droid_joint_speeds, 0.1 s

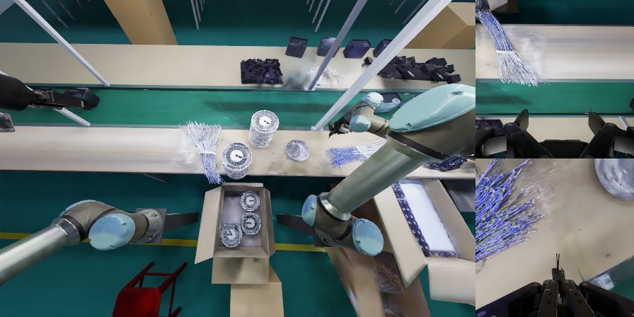R joints 61 -55 104 -139 -90 -1, 589 -640 65, 0 0 -100, 47 88 0, 3. L joints 73 -126 111 -104 -83 -14, 377 520 534, 48 0 -88, 0 100 0, 88. Camera 83 4 869, 36 0 -93, 2 -100 0

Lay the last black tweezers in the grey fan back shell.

[0.24, -0.31, 0.58, -0.27, 0.00, 0.25, 1.00, 0.00, 0.00, 0.00, 0.00, 0.00, 0.00, 0.00]
